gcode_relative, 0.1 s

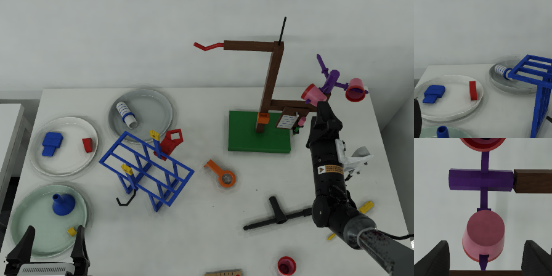R 429 -240 243, 100 -3 -1, -1 0 -100, 48. L 185 298 199, 100 1 -8, 1 -100 -2, 89. Camera -12 5 912, 50 0 -87, 0 -100 0

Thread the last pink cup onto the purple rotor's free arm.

T1 G91 G1 X-0.6 Y0.1 Z-0.1 A-0.7 B0.3 C0.2 S48.7
